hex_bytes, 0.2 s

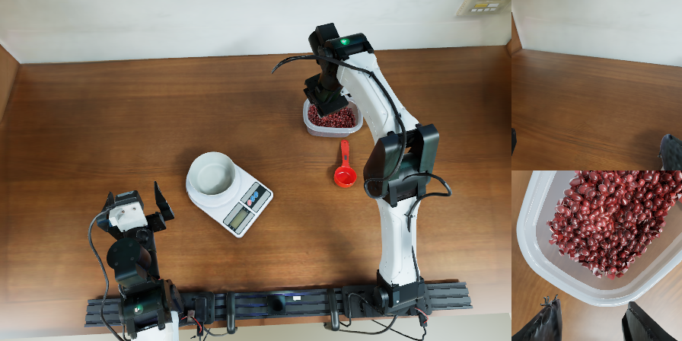R 161 743 493, -4 99 13, 47 13 -88, 33. L -267 689 240, -29 14 95, 96 0 29, 95. Camera 864, 0 92 39, 100 0 0

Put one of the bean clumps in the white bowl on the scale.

84B8278907BA7EF817A9C800800800800800800000
